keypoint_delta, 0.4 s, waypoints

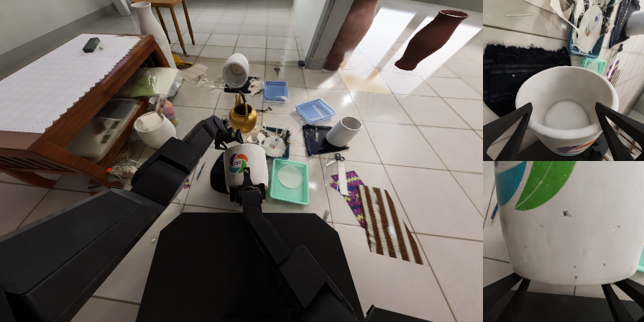R 24 606 199, -3 88 48, 100 0 8, 100. L -37 565 421, 54 84 -4, 84 -54 -2, 99. Base. Camera 772, 0 86 50, 100 0 0

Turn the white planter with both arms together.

R490496504502498513512499497 L518508503502497481495502490 B500500500
